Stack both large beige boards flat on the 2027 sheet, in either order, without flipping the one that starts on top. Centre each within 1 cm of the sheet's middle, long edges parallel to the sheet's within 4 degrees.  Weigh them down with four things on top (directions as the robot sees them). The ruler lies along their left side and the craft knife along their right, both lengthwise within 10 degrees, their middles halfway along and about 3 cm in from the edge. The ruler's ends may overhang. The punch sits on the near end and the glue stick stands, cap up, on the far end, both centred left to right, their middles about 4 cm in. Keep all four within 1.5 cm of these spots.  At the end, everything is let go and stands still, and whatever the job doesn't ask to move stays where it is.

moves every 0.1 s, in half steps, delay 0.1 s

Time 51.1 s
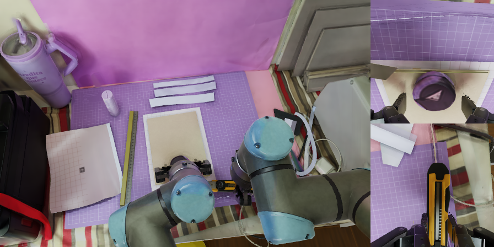C563 R533681294500600500498500400031 L496687312492587549401500484081

L502466502
L502466502500500500460
L500466500500500500460
L500476500500500500460
L500488500500500498460
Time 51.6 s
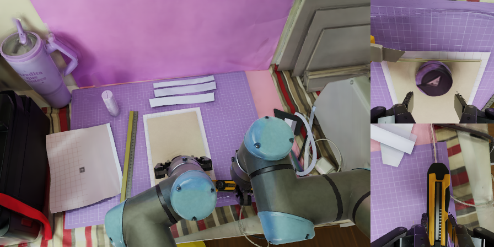C563 R533681294500600500498500400031 L496680312491587549401499484055

L502496502500500500476
L502498502500500500482
hold
hold
hold
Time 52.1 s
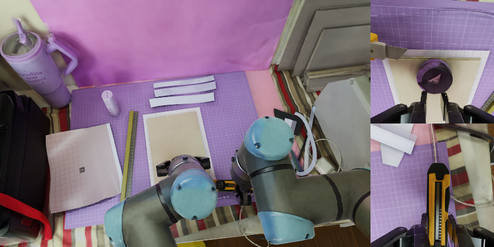C563 R533681294500600500498500400031 L496679312492587549401500484022

L492500503498500500500
L475506510490502503500
L450512518479504508500
L428514526469506509500
L409516528463508509500
L397514527457510504500
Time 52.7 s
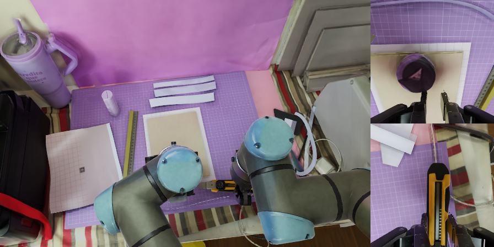C563 R533681294500600500498500400031 L486681315489592537401493487022

L394508523456512498500
L396500517458512492500
L405494512465512487500
L417490507471510486500
L437490505479506486500
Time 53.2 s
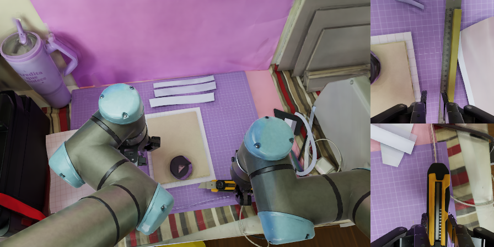C563 R533681294500600500498500400031 L463682320494600508400494498022

L462492503487504491500
L484496503494502496500
L496498502
hold
hold
